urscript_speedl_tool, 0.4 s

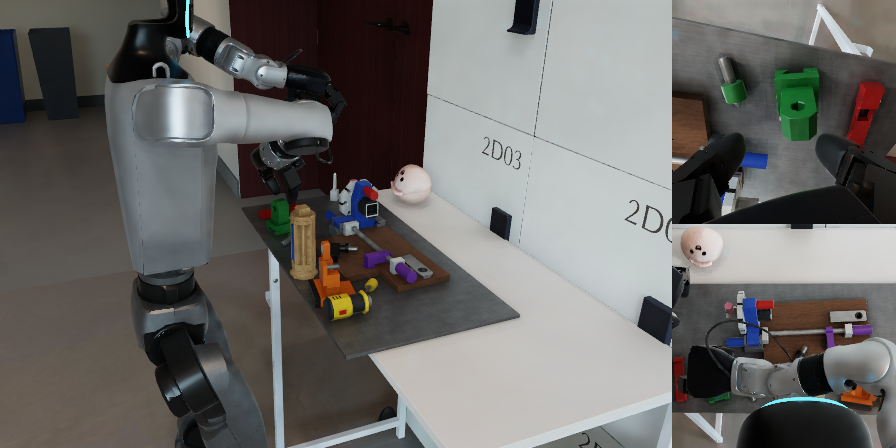R -98 431 1124, 24 96 13, -54 2 84, 49, tips -17 54 129, -18 113 126, -50 44 59. L -32 315 1206, 16 99 1, 98 -16 12, 34, tips 10 61 124, 12 104 130, 46 41 54. Camera 514, 0 40 92, 100 -1 0

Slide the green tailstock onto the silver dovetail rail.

speedl(in_tool([0.016, 0.025, 0.000, -0.05, -0.01, -0.10]), a=5) # right
rq_move(106) # right
set_thumb([0.000, 0.000, 0.000]) # right
set_index([0.000, 0.000, 0.000]) # right
set_middle([0.000, 0.000, 0.000]) # right
speedl(in_tool([0.000, 0.000, 0.000, 0.00, 0.00, 0.00]), a=5) # left
rq_move(148) # left
set_thumb([0.000, 0.000, 0.000]) # left
set_index([0.000, 0.000, 0.000]) # left
set_middle([0.000, 0.000, 0.000]) # left
